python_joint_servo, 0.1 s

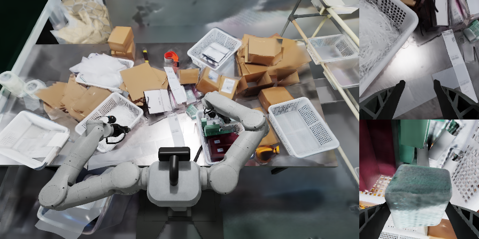R joints 16 -52 -40 -87 -5 29 83, 450 -333 156, -1 -52 -85, 96 24 -16, 70. L joints 7 19 -4 -127 -130 55 23, 331 310 241, 39 -32 -86, -6 -94 32, 46. Camera -160 -40 1326, 46 2 -89, 0 -100 -2
right.servo_j([0.286, -0.906, -0.699, -1.517, -0.080, 0.505, 1.456])
right.gripper.move(0.070)
left.servo_j([0.129, 0.327, -0.068, -2.217, -2.272, 0.959, 0.402])
left.gripper.move(0.046)

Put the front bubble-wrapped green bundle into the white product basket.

right.servo_j([0.204, -0.934, -0.707, -1.452, -0.066, 0.521, 1.404])
right.gripper.move(0.042)
